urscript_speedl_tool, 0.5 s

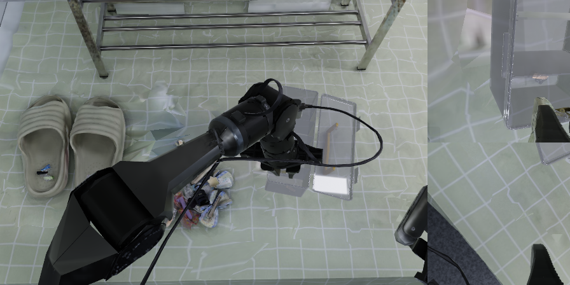R 319 600 146, -12 91 39, 56 -26 79, 31. L 137 677 284, 26 97 -3, 95 -26 -19, 20. Camera 761, 0 89 45, 100 0 0

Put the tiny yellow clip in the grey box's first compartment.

speedl(in_tool([0.000, 0.000, 0.000, 0.00, 0.00, 0.00]), a=5) # right
rq_move(178) # right
speedl(in_tool([0.001, -0.003, 0.051, 0.00, 0.00, 0.00]), a=5) # left
rq_move(215) # left
